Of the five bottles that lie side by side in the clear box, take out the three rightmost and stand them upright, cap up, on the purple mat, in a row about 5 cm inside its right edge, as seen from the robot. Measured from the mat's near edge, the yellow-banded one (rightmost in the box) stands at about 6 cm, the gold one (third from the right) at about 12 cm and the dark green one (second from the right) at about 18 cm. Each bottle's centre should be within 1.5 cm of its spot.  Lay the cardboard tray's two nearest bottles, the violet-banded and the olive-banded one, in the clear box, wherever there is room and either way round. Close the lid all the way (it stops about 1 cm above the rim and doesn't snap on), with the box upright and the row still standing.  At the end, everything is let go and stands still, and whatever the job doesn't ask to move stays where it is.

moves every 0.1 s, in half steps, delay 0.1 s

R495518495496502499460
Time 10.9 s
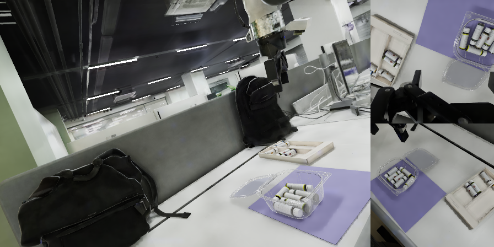C503 R581514399502598520432516429087e645414293

R489538490493504496460
R478582479479510491460
R464620472467518483460
R454648466453524477462
R447660468445528468472
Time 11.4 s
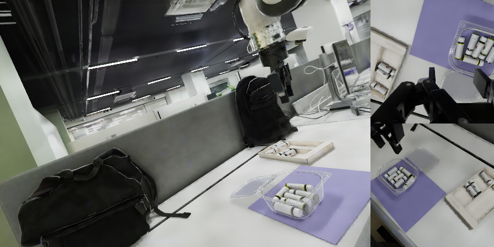C503 R580525395507599511430513430050e640413300

R442660473441532461482
R439658478439534455491
R437660478441534453500
R435662479444532450500
R437660478451530450500
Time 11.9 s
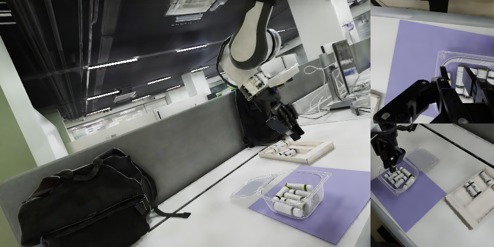C503 R574553387529592476421510440026e616416331

R439658480457526453500
R450642488469520465500
R462624497479514474500
R474590504488510484500
R483558508492508492500
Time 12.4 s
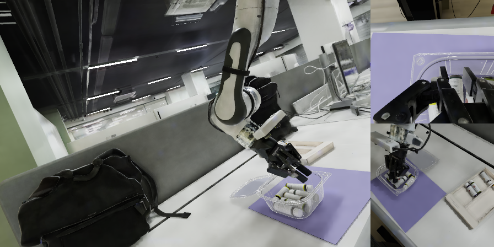C503 R568581382545577454417516446026e594437357

R486524510497506495500
R488502509497506497500
R490492509499506496500
R493490506499506496500
R495490503499506496500
